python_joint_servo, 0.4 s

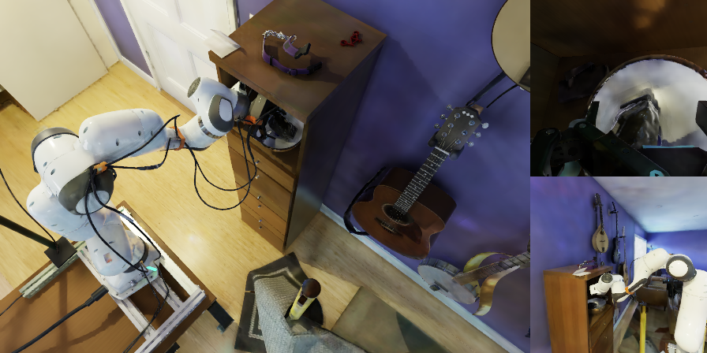R joints -17 -3 11 -126 -63 152 -49, 645 -110 351, 57 -48 -67, -82 -24 -52, 86. Camera 108 -554 1327, 33 31 -89, 69 -72 0
arm.servo_j([-0.305, -0.046, 0.200, -2.204, -1.106, 2.654, -0.861])
arm.gripper.move(0.086)

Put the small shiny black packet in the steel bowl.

arm.servo_j([-0.301, -0.262, 0.170, -2.433, -1.108, 2.713, -0.839])
